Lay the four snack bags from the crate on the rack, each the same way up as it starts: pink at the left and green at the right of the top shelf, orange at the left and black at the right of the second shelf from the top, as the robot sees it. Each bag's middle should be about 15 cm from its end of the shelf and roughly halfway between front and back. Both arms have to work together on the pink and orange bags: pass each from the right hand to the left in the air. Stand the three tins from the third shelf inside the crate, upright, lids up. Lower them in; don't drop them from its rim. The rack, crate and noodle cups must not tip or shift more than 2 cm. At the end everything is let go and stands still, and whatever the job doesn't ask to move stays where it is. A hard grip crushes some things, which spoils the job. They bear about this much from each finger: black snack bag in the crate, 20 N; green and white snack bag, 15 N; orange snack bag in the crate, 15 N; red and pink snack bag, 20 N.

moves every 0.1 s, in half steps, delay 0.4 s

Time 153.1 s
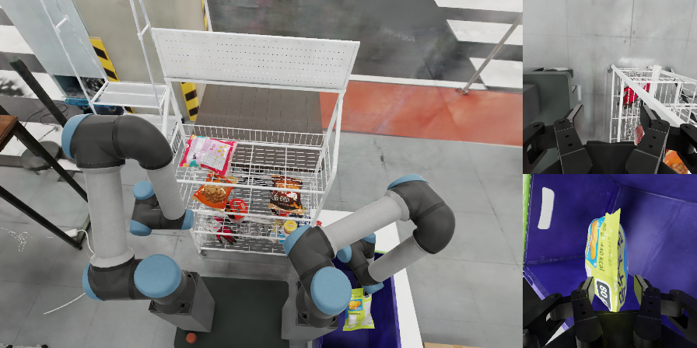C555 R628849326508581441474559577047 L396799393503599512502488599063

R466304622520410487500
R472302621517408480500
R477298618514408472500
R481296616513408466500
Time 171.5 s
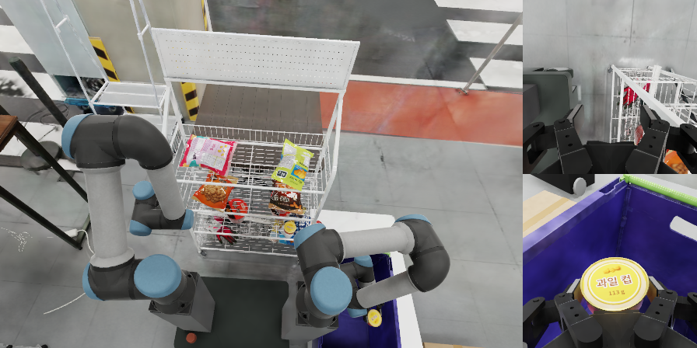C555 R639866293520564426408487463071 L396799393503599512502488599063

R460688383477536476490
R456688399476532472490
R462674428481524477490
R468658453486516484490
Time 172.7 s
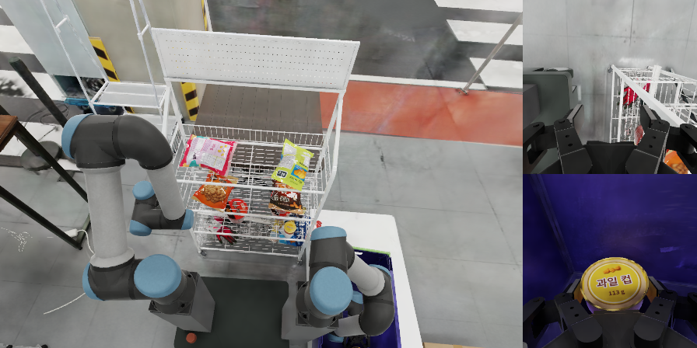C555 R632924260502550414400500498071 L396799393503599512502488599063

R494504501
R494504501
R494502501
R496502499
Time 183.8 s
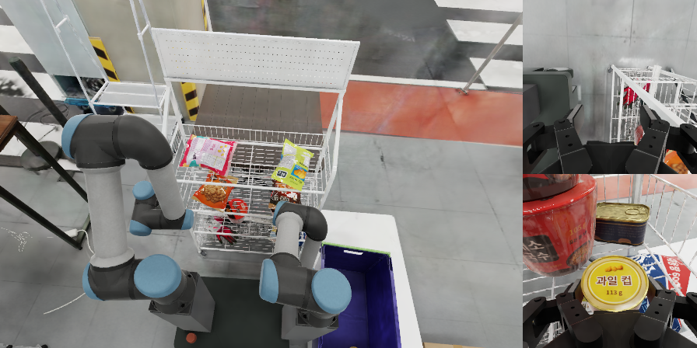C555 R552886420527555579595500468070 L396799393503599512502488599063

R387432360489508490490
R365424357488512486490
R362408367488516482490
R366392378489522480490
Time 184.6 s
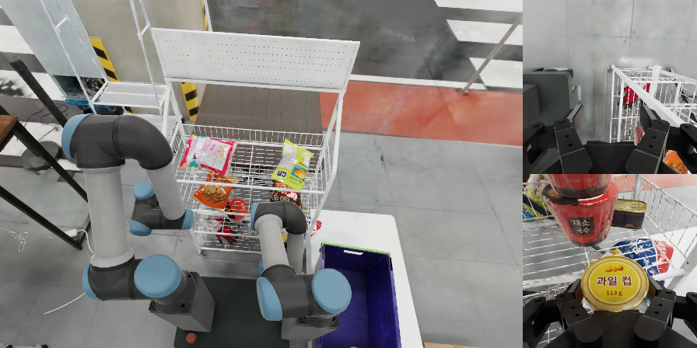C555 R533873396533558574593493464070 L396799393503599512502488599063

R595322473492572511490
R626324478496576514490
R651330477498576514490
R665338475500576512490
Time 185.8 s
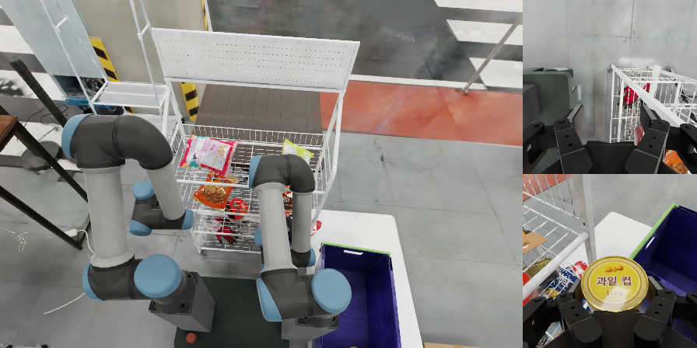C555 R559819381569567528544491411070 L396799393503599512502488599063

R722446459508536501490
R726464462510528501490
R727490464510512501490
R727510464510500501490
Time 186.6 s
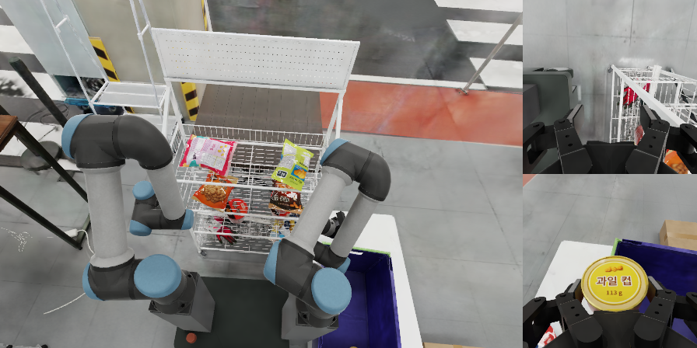C555 R610802371573568504509496400070 L396799393503599512502488599063

R634648437498426498490
R603668434496420499490
R562686436496416501490
R529698442497416504490
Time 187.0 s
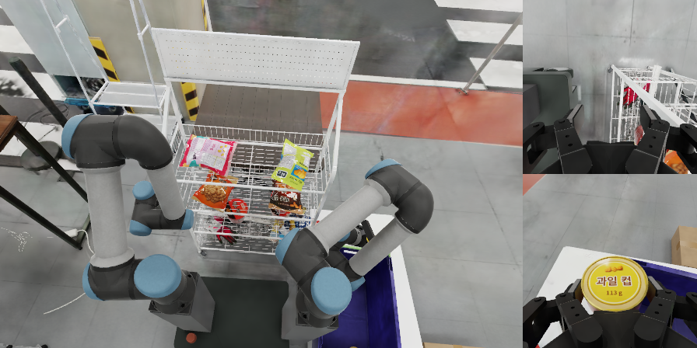C555 R636809367571569515521499402070 L396799393503599512502488599063

R498710455501416504490
R480718469505418505490
R469722487512420502490
R463726503516422500490
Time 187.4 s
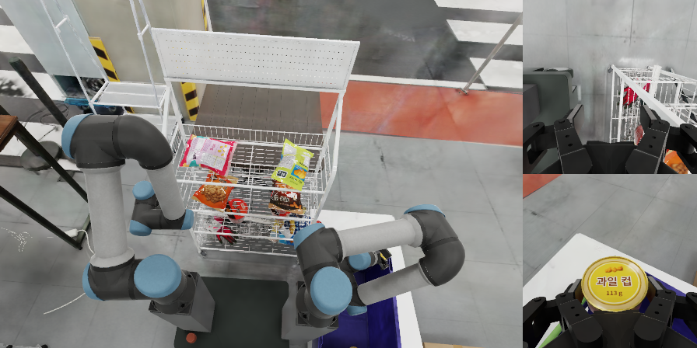C555 R650829359562570535551498414070 L396799393503599512502488599063

R463726517521426495490
R464726525523430493490
R465726531526436490490
R469728536526442488490
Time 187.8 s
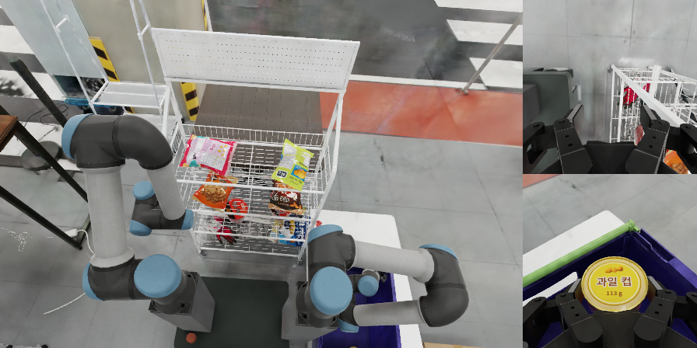C555 R649855355544571555578500437070 L396799393503599512502488599063

R471724536526452488490 L513508496500504500500
R475722535524458489490 L527516492498508502500
R480698527518472490490 L565538481496518501500
R485678520511480494490 L599558472492528503500
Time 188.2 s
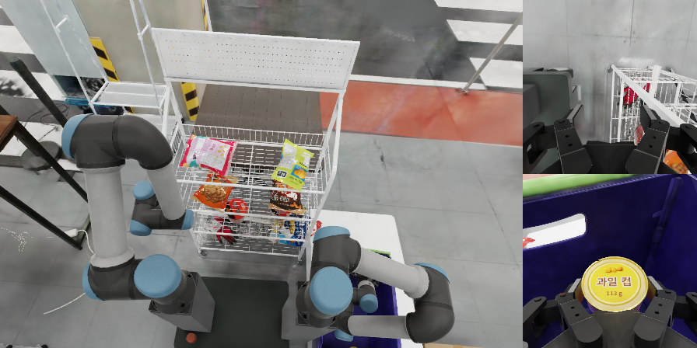C555 R646882358527565571593503463070 L396799393503599512502488599063

R488646512507490497490 L636578469492540503500
R491622507504494499490 L660592471492550503500
R491594505 L675602481495560505500
R492572503 L684606488499566506500
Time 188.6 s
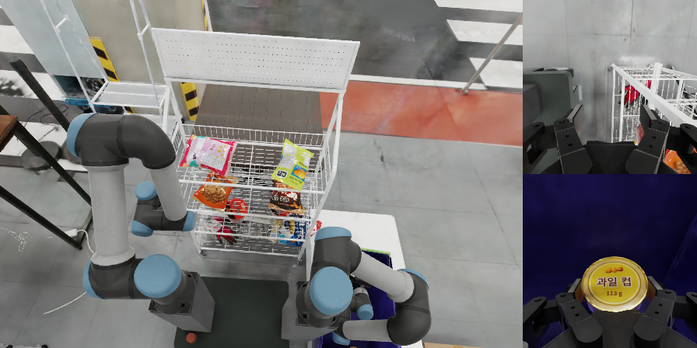C555 R643905361516557580598501479070 L398800393503599512504488599063

R492548503 L686608499505572507490
R493530503 L689608507511574508490
R493518503 L690610515517576507480
R493510503 L691610520523578507480
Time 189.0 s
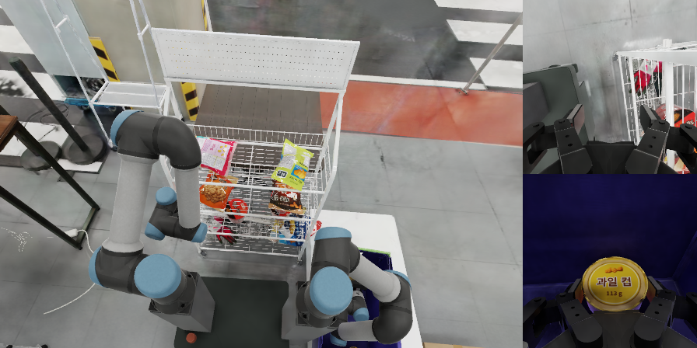C555 R643923362514555583599500484070 L417811390504600508525492597063

R493506503 L693608524529576506478
R493504503 L694608526533576507481
R494504501 L694606526540574506479
R496502501 L696604528544570504481
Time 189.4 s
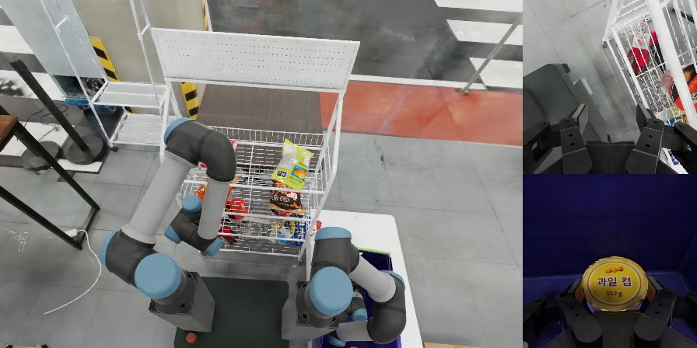C555 R643927362513554583599500484070 L440824391504599510553490584055

L698600531550566501479
L698598531555560500480
L699594533559554496473
L701590533562548493475
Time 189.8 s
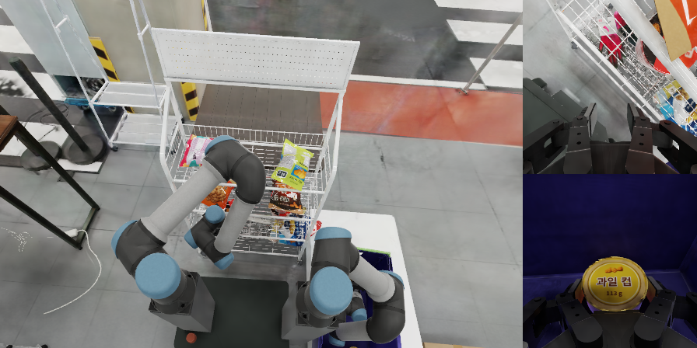C555 R642928362513554583599500484070 L463837394506597522576482562035

L703584534562540489483
L703580534563534485486
L705574536564526479500
L707568538562518475500
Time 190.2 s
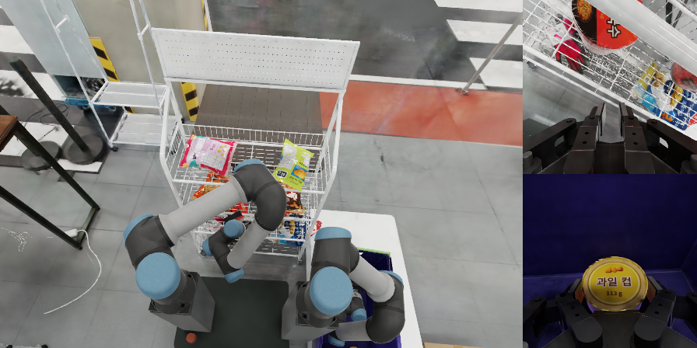C555 R642928363513554583599500484070 L487849398514591540589471535016

L706560544557510468500
L707552552550502465500
L701540564540496461499
L696532573530490458499
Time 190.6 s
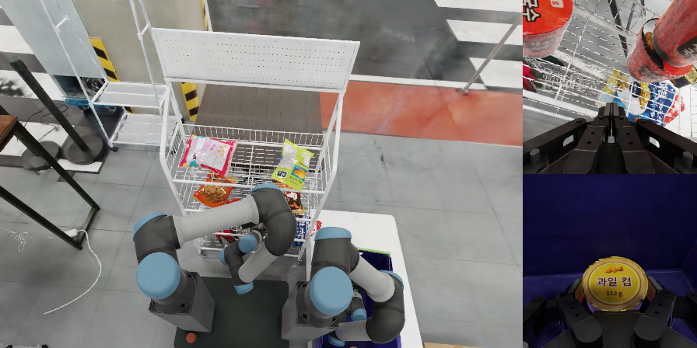C555 R642928363513554583599500484070 L511859403526576559591460512001

L675520576522490463499
L655514575513490466499
L618506562508492473499
L586502549505494480499
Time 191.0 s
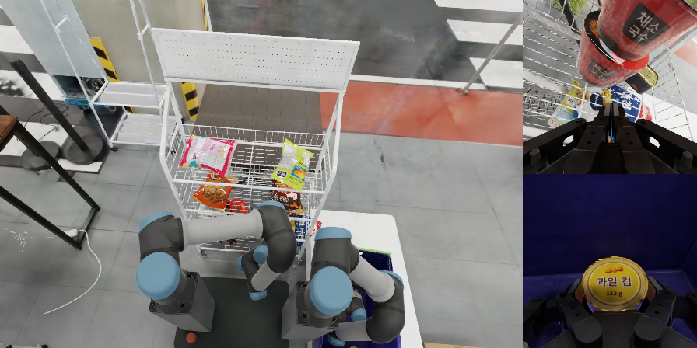C555 R642928363513554583599500484070 L536865410537557573584446500001

L554502534502496488499
L529502520501498494499
L514502512
L505502507
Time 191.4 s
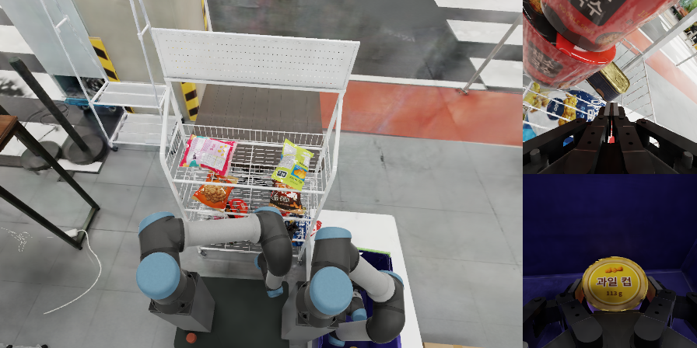C555 R642928363513554583599500484070 L556867418542546578575434498001

L501502504
hold
hold
hold
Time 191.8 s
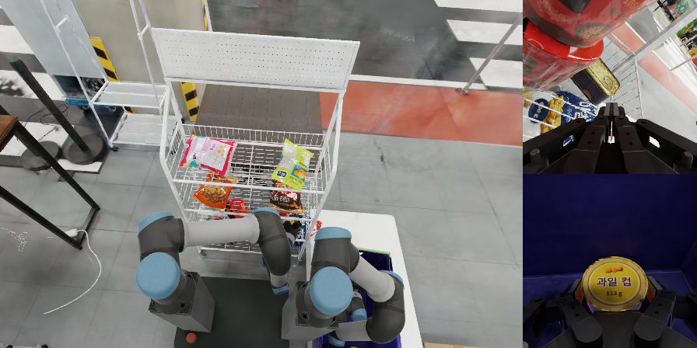C555 R642928363513554583599500484070 L561867421542544579573432499001

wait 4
R500500500500500500515 L504502517500496500499
R500500500500500500515 L509506534500492500499
R500500500500500500515 L520510572500480500499
R500500500500500500515 L527514603500472498499
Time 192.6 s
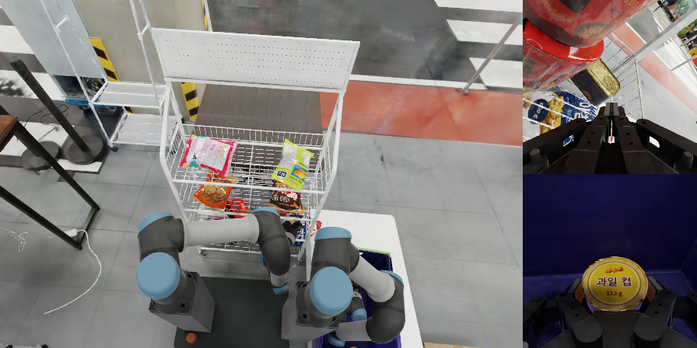C555 R642928363513554583599500484070 L561867422542544579573432499001

R498490498500500500514 L528516625500458498499
R499478494 L525516635500448498499
R498448486 L517518622500450500499
R497420477 L509522602500456500499
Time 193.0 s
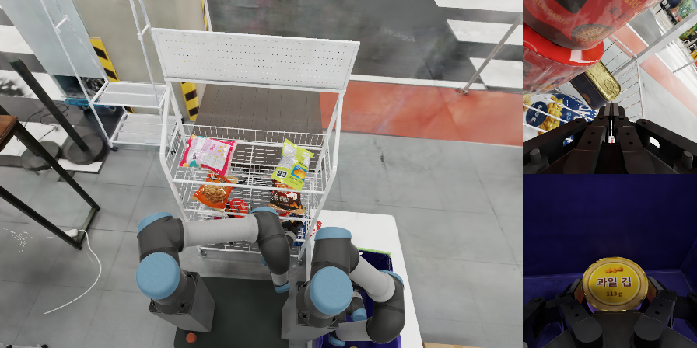C555 R642928363513554583599500484078 L562868425540544581573432501001

R496406471 L505524574500468500499
R496398469 L503524549502480500499
R498414473 L502518529502488500499
R497430477 L500512516
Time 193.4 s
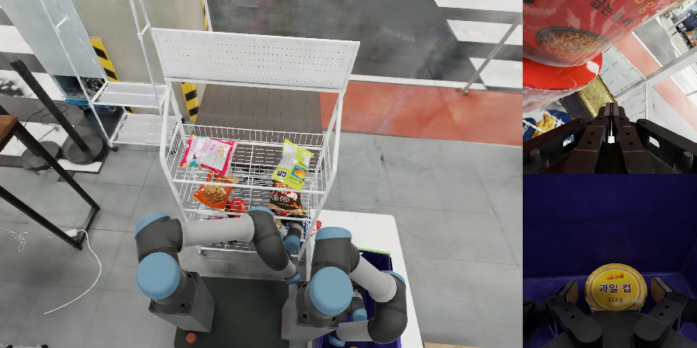C555 R642925362513554583599500484085 L565871440524544586571431515001

R498454486 L499506508
R499472490 L499502504
R501486494
R501494496
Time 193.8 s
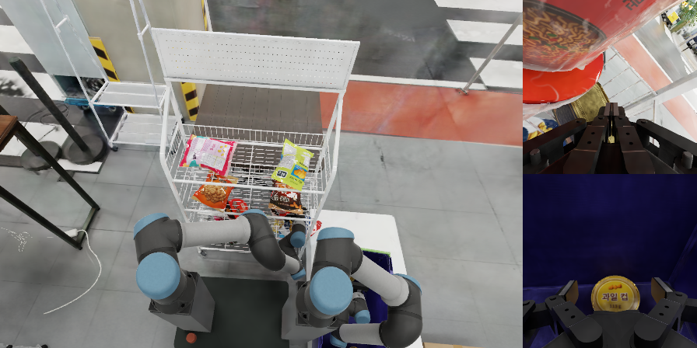C555 R641914359513554583599500484085 L566873447515544589569431522001

R503498496
hold
hold
hold
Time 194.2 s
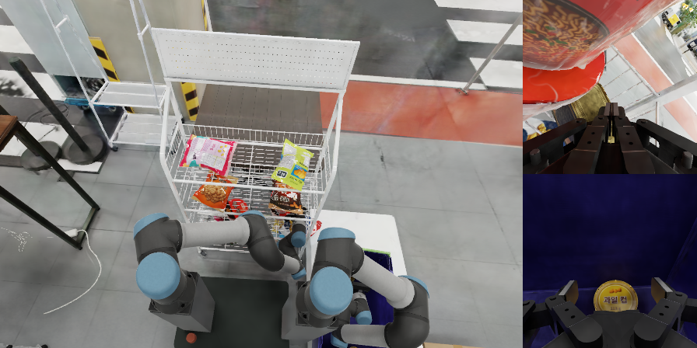C555 R641910358513554583599500484085 L566874448514543589569431522001

hold
L500502500
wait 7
L500508500
L500508500
L500510500
L500508500
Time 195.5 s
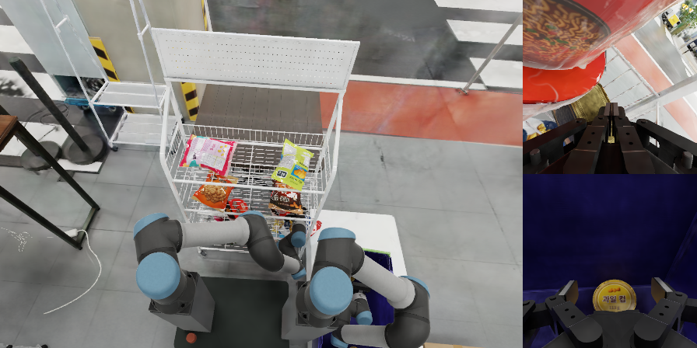C555 R641910357513554583599500484085 L566874448514543589569431523001

L498508498
L496506497
L497506493498502502499
L496506487498504502499
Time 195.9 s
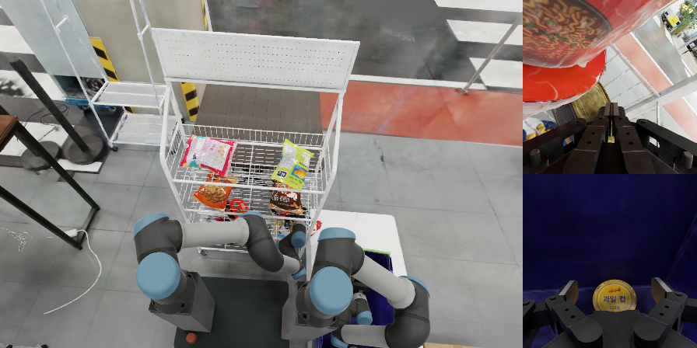C555 R641910357513554583599500484085 L566875448514543589569431522001

L497506481498506502499
L497506477498508502499
L498506473498510502499
L498506469498512502499
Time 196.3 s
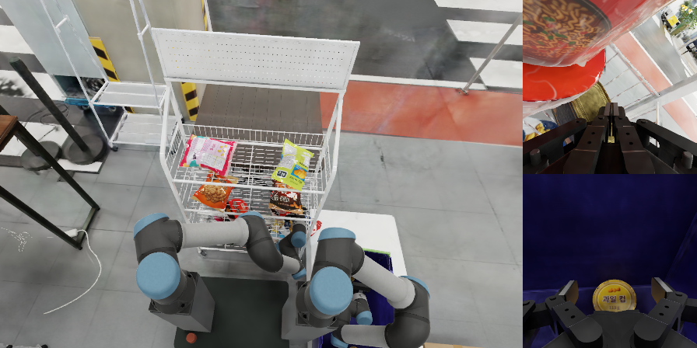C555 R641910357513554583599500484085 L566875449514543589569431522001

L499506464500516502499
L498506457500520502499
L499506453500524502499
L497504449500526502499
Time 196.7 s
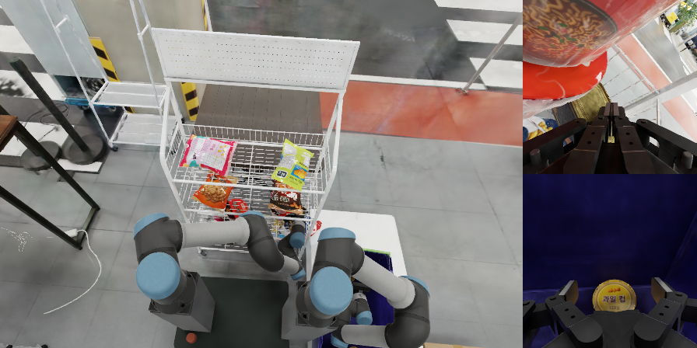C555 R641910357513554583599500484085 L566874447516543589569431521001

L498504445498530502499
L496504443498532502499
L497504453498526502499
L497504453498530502499
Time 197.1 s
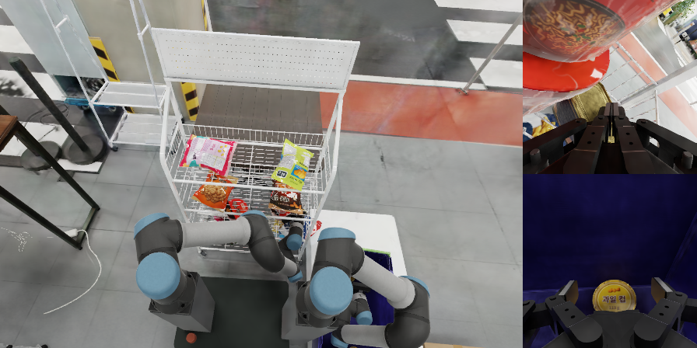C555 R641910357513554583599500484085 L565874443523543587570431516001

L495504453500532502499
L496504455500532502499
L491504452500536502499
L489504452500540502499
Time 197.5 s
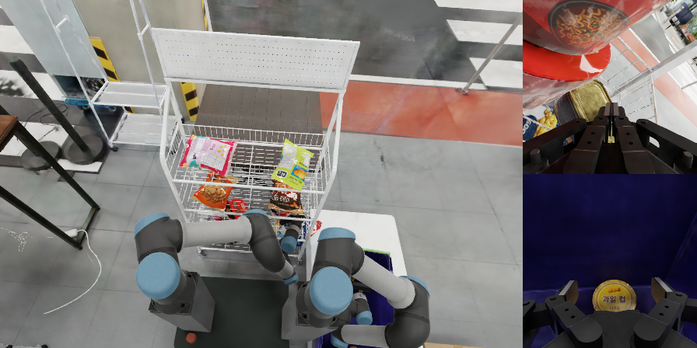C555 R641910357513554583599500484085 L565874438533543584572431508001

L488504458500536502499
L484504455500540502499
L482504455500542502499
L483504461500534502499
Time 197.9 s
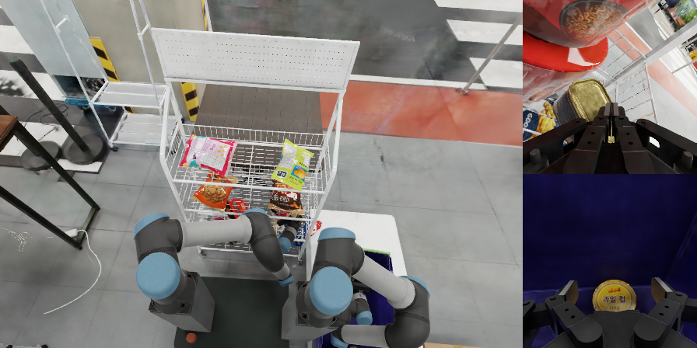C555 R641910357513554583599500484085 L565874433542543580572431500001

L481504461500536502499
L481504461498536502499
L483504467498532502499
L481504467498534502499
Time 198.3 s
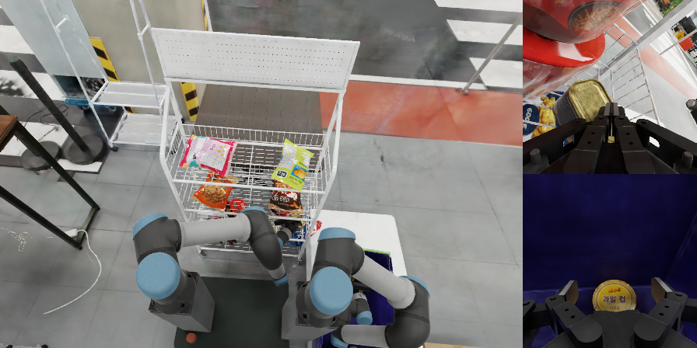C555 R641910357513554583599500484085 L563874428556543571571431486001

L480504469500534502499
L482504471500530502499
L484504473500530502499
L484504473500530502499
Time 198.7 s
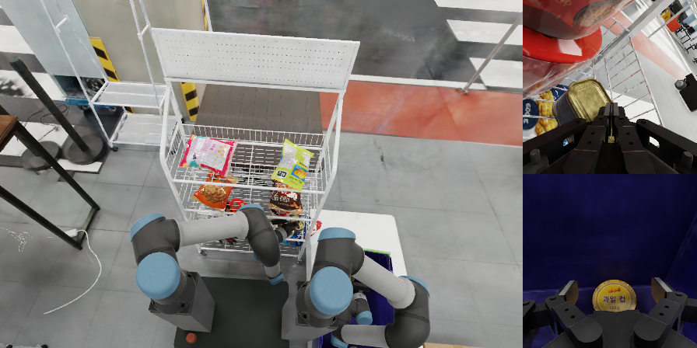C555 R641910357513554583599500484085 L562874424565543562568431476001

L483504475500530502499
L483506475500528502499
L483506477498526502499
L485506480498524502499
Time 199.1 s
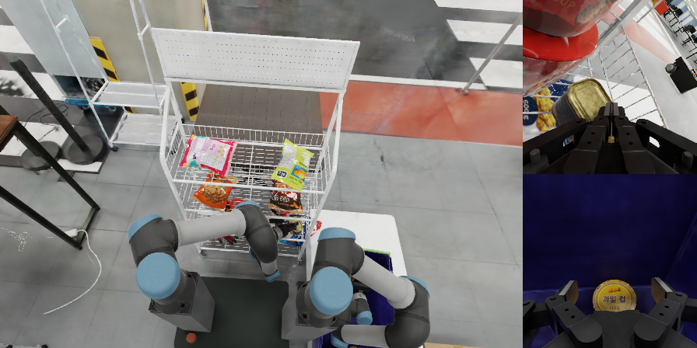C555 R641910357513554583599500484085 L560874421573543553565431468001

L484506482498522502499
L488506484498518502499
L488506486500516502499
L488506488500514502499
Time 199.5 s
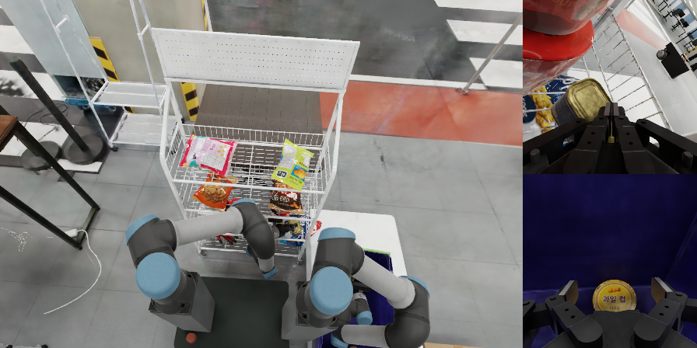C555 R641910357513554583599500484085 L558874418579543545560431460001

L488506488500514502499
L488506488500514502499
L488506488498512502499
L490506488498512502499
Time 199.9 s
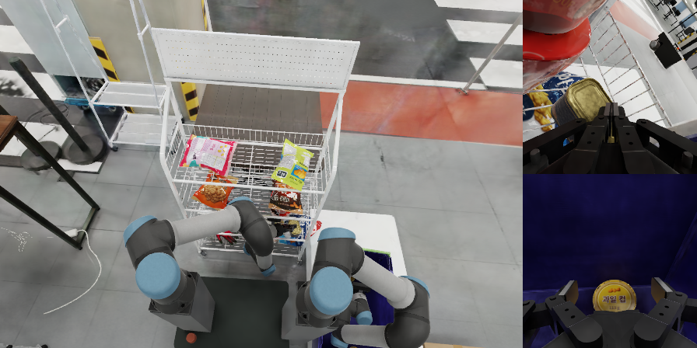C555 R641910357513554583599500484085 L557874417582543538557431455001

L489506490498510502499
L489506490498510502499
L489506490499510504499
L489506490499510504499
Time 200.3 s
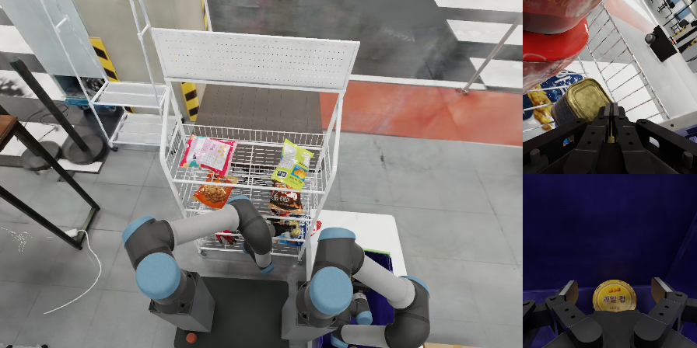C555 R641910357513554583599500484085 L556874416584543533554431452001

L491506491499512504499
L491506491498512502499
L491506491498510502499
L491506491498510502499
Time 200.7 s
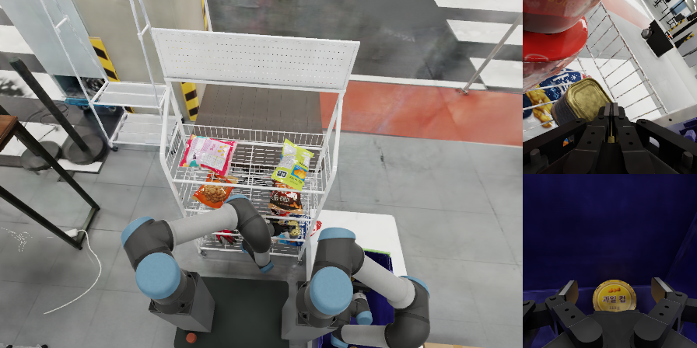C555 R641910357513554583599500484085 L555874415585543530552431450001

L491506491498508502499
L493506491498506502499
L495506493
L495506493
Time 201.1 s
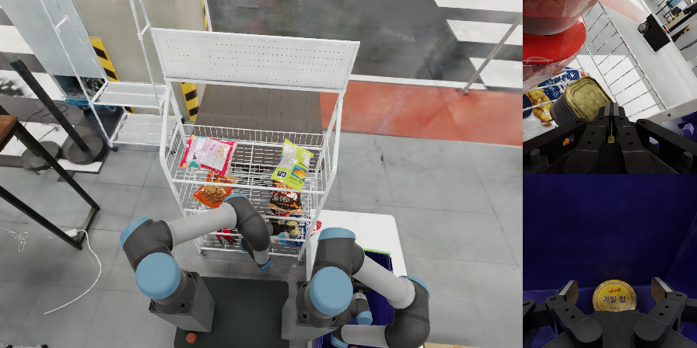C555 R641910357513554583599500484085 L555874414586543526550431447001

L497506493
L500500500500500500499
hold
L500498502
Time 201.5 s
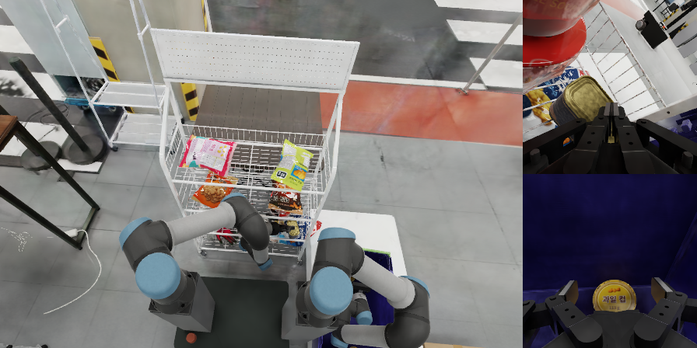C555 R641910357513554583599500484085 L554874414587543524549431446001

hold
hold
hold
hold
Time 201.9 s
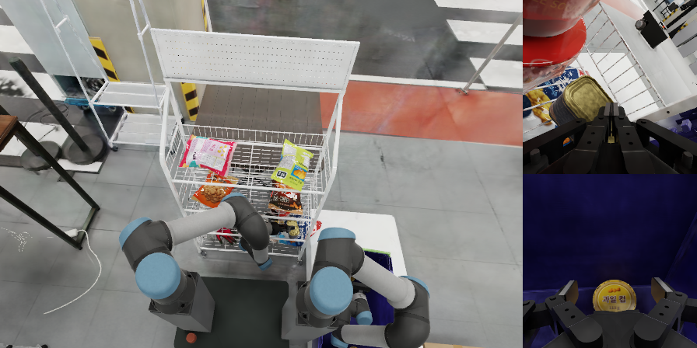C555 R641910357513554583599500484085 L554874414587543524548431446001

hold
L502488500500496500499
L502476500500494500499
L504474503502480502499
L508474503502468502499
L509482505504450503499
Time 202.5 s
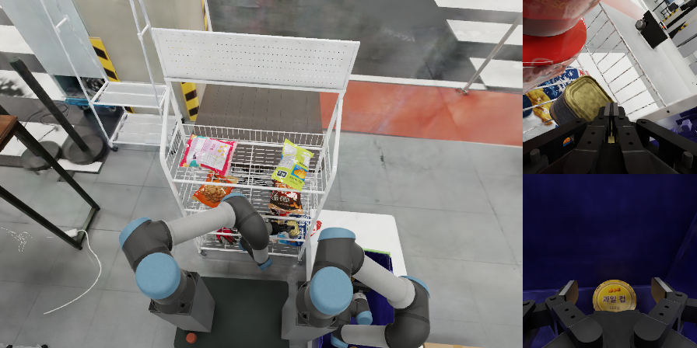C555 R641910357513554583599500484085 L554874414587543524549431446001

L511486506505436505499
L511490508505424505499
L511492508507418505499
L509492507507418505499
